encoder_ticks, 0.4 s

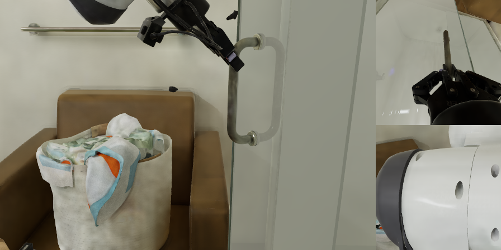R joints -11 -18 25 -143 -48 152 81, 550 83 328, 60 -32 -73, 45 89 -2, 20. Camera -17 -487 441, 59 75 -29, 79 -62 0
1921,1844,2329,426,1504,3783,2968,20

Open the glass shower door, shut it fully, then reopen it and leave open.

2023,1678,2270,265,1597,3809,2894,0
